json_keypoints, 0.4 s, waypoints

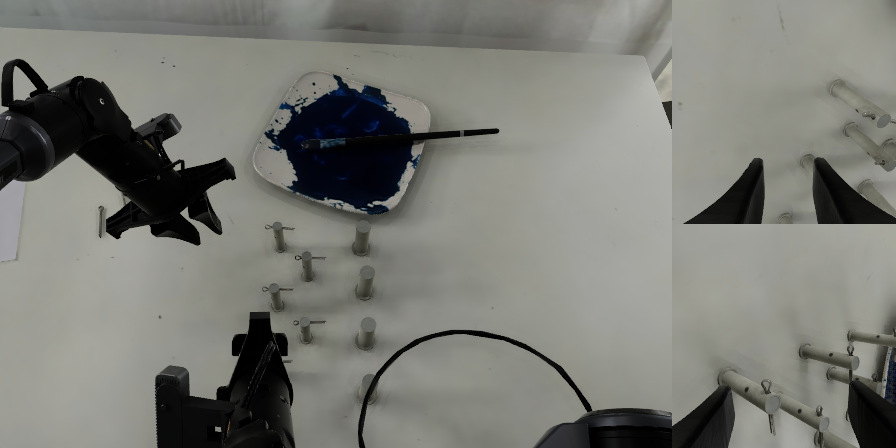R 173 80 93, 64 14 -76, 76 -1 64, 63. L 339 162 100, -5 -39 -92, 31 -88 36, 25. Camera 4 0 716, 49 -1 -87, 2 -100 2
{"right": {"points": [95.8, 63.1, 183.7, 141.0, 80.0, 66.4, 204.0, 79.3, 119.6]}, "left": {"points": [345.0, 208.9, 209.7, 345.9, 142.0, 107.6, 332.3, 181.2, 91.5]}}

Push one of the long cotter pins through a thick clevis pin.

{"right": {"points": [142.1, 41.8, 221.5, 158.0, 63.9, 90.2, 256.3, 33.5, 151.7]}, "left": {"points": [392.4, 220.7, 193.0, 389.3, 173.8, 80.5, 385.9, 215.9, 71.3]}}
